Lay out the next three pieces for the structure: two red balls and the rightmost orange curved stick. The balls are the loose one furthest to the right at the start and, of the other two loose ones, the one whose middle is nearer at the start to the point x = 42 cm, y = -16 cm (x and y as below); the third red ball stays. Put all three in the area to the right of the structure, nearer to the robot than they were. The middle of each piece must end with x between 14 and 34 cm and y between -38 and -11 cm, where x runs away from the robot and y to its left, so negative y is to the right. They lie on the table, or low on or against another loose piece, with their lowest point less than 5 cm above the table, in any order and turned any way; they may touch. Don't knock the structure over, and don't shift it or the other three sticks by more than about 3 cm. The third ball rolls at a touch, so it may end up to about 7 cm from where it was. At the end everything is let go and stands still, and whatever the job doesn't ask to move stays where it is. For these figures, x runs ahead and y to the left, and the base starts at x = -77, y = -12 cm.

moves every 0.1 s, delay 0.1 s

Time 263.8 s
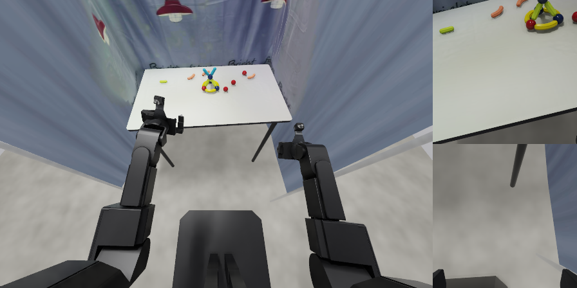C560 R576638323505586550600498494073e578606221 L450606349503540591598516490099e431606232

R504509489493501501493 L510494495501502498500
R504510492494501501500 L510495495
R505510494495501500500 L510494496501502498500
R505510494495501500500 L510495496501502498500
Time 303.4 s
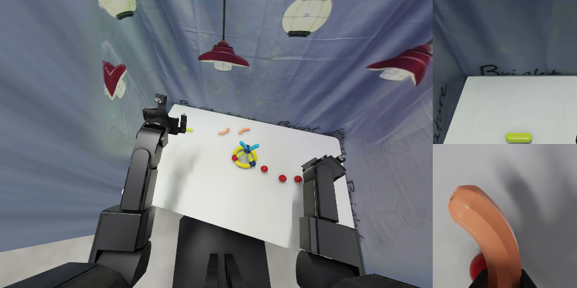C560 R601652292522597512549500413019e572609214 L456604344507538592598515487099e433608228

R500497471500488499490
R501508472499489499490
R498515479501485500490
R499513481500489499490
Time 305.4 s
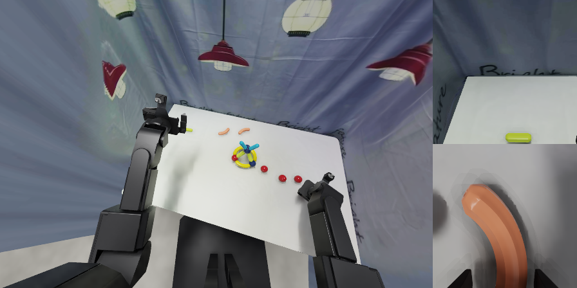C560 R599665277517597517571500429039e576605195 L456604344507538592598515487099e433608228

R501450499507499493500
R496452491507499492500
R493458488507499492500
R490467488506499495500
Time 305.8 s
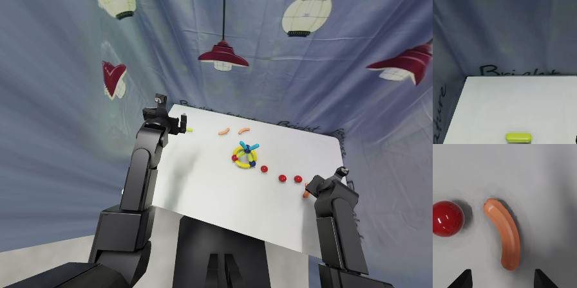C560 R600648278526593525571499429039e575603191 L456604344507538592598515487099e433608228

R487474489505499497500
R490486490503500498500
R493495492
R495501493
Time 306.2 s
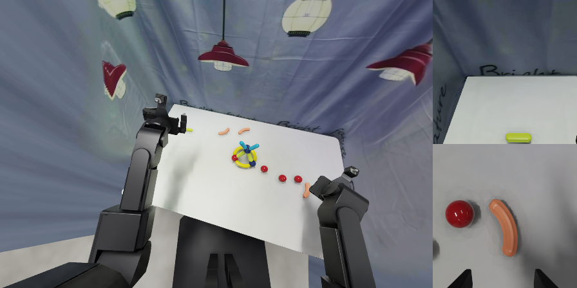C560 R598639276531590531571500430039e574602186 L456604344507538592598515487099e433608228

R496502493
R496502493
R497501494
R498500497
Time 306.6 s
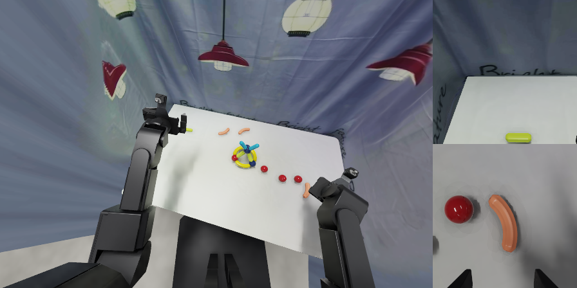C560 R597639275530590531571500430039e573602185 L456604344507538592598515487099e433608228

hold
hold
hold
hold
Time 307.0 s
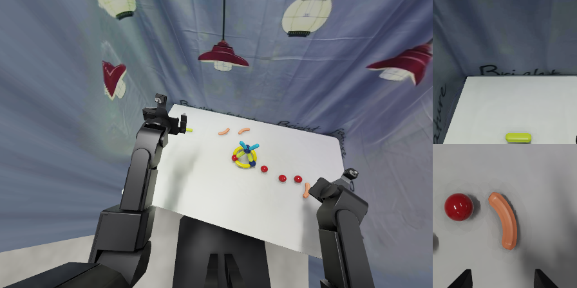C560 R597639275530590531571500430039e572602185 L456604344507538592598515487099e433608228

hold
hold
hold
hold
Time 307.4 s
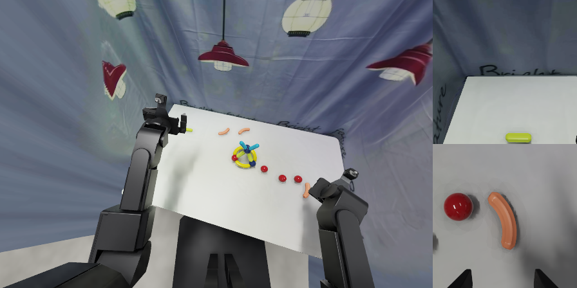C560 R597639275530590531571500430039e572601185 L456604344507538592598515487099e433608228

hold
hold
hold
hold
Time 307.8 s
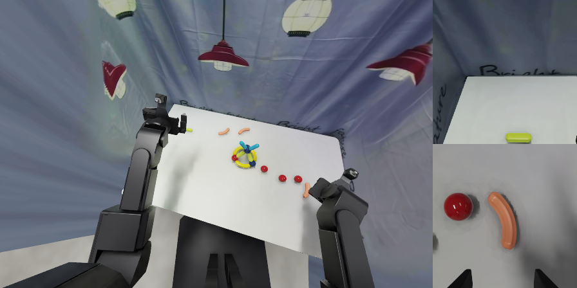C560 R596639275530590531571500430039e572601185 L456604344507538592598515487099e433608228

hold
hold
hold
hold
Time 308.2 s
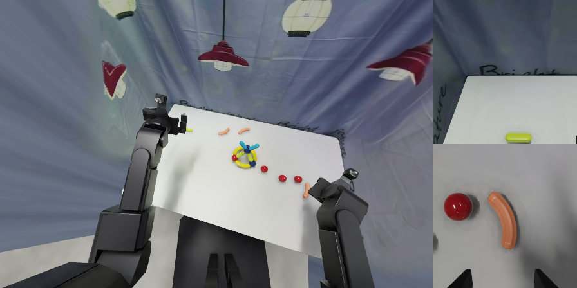C560 R596639275530590531571500430039e572601185 L456604344507538592598515487099e433608228

done
